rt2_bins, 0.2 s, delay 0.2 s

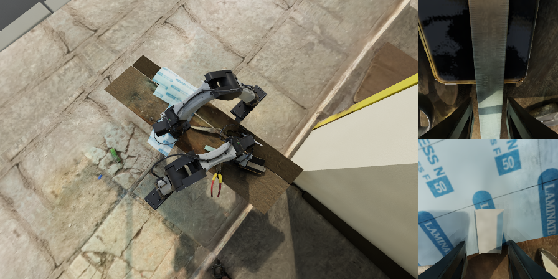R 149 54 36, 0 1 -100, -9 -100 -1, 43. L -107 -22 41, 1 1 -100, -38 92 1, 37. Camera -110 132 1077, 12 -14 -98, -72 -69 1

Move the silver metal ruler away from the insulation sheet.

0 128 128 128 128 129 128 200 128 128 128 128 128 128 218
